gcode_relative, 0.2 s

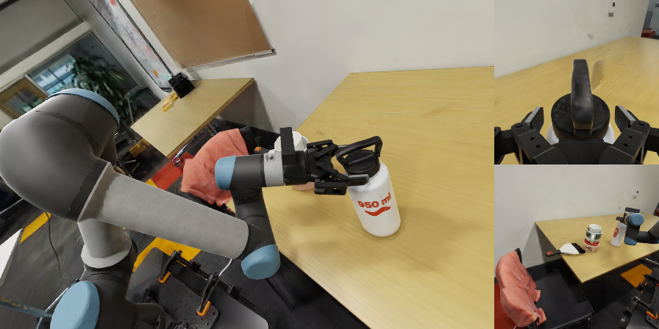R 526 -454 235, 46 -82 -35, -87 -49 0, 85. Camera 184 -628 628, 46 69 -56, 48 -73 -50

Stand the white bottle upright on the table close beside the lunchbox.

G91 G1 X0.1 Y-0.2 Z-0.5
